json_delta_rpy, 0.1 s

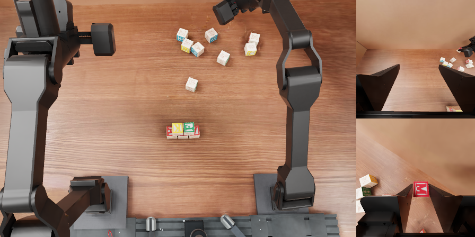R 602 -138 79, 50 36 -79, 59 -81 0, 30. L 350 251 314, 76 -1 -65, -2 -100 0, 86. Camera -49 32 894, 31 0 -95, -2 -100 -1

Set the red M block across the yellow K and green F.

{"right": {"position": {"x": -0.3, "y": 0.0, "z": -0.4}, "rotation": {"roll": 0.0, "pitch": 0.3, "yaw": -0.1}, "grip": 0.30}}
